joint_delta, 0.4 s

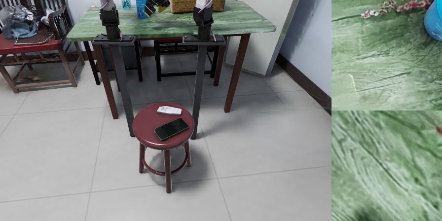R joints 48 87 47 -20 -3 -7, 228 40 76, 30 42 -86, 83 -56 1, 93. L joints 12 77 97 -82 7 11, 280 268 314, 47 -2 -88, -2 -100 1, 94. Camera -982 -116 427, 73 7 -68, 7 -100 -2

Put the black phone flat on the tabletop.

R578403409473485487501 L500500500500500500501
